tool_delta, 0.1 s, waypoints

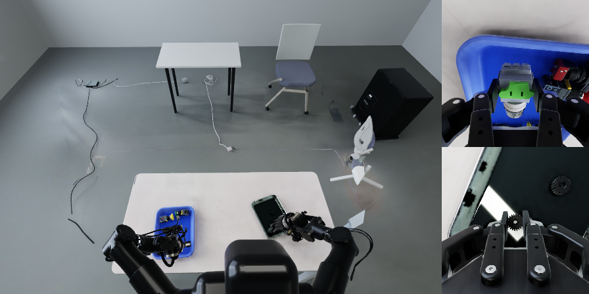R 301 1275 446, -26 93 27, 71 0 71, 21. L -216 1235 316, -4 97 25, -99 1 -17, 45. Camera 1294, 0 78 62, 100 0 0

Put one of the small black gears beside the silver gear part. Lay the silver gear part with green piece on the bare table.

R500500500500500500479 L496461481501500502455
